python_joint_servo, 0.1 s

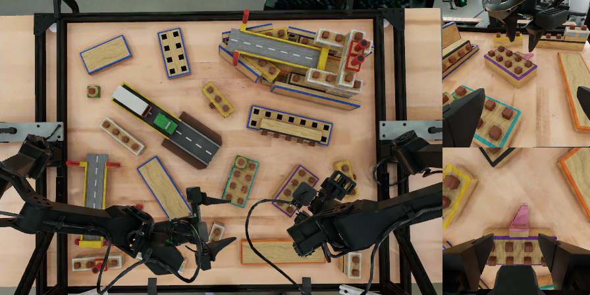R joints 31 91 57 -56 -1 68, -129 -234 61, 1 -2 -100, -79 61 -2, 61. L joints -28 110 56 29 -33 -15, -158 -15 120, 11 -93 -36, -99 -13 3, 80. Camera -3 -2 851, 2 0 -100, -1 -100 0
right.servo_j([0.533, 1.597, 0.994, -0.972, -0.009, 1.180])
right.gripper.move(0.061)
left.servo_j([-0.490, 1.914, 0.969, 0.515, -0.582, -0.267])
left.gripper.move(0.080)

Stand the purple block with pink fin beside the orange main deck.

right.servo_j([0.532, 1.597, 0.994, -0.965, -0.006, 1.185])
right.gripper.move(0.060)
left.servo_j([-0.489, 1.914, 0.964, 0.519, -0.581, -0.267])
